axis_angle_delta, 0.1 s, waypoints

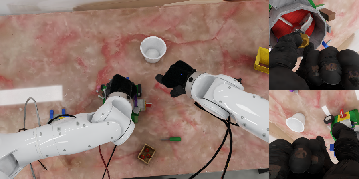R 442 -168 228, -12 24 -96, -92 -38 2, 33, tips 8 -123 200, 6 -170 199, 8 -122 129, 21 -120 123, 32 -118 111. L 444 -9 173, 0 -3 -100, 99 -11 0, 20, tips -4 125 187, -7 162 189, -1 122 126, 9 123 120, 18 125 100. Camera 79 -20 1214, 34 -3 -94, -9 -100 0

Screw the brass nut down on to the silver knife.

right position: 0.1 0.0 0.0; rotation: 0.26 -0.25 -0.93 0.2; gripper: 3.5; thumb: 0.0 0.0 0.0; index: 0.1 0.1 0.0
left position: 0.0 0.2 0.0; rotation: 0.00 0.00 -1.00 13.1; gripper: 1.2; thumb: -0.1 0.1 0.0; index: 0.0 0.1 0.0; middle: 0.0 0.0 0.0
